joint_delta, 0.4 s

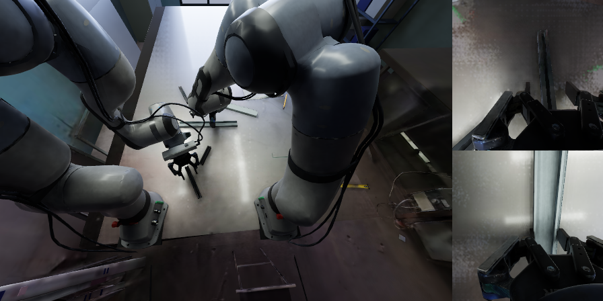R joints 44 25 -12 -128 7 152 117, 465 -9 15, 1 -1 -100, 100 0 1, 45. L joints 1 5 -28 -165 -41 135 -14, 140 105 19, -59 -27 -77, -42 91 0, 61. Camera -108 -42 704, 49 -5 -87, -4 -100 3

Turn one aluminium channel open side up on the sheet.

R505502495503498493504539 L501495501500500495498456
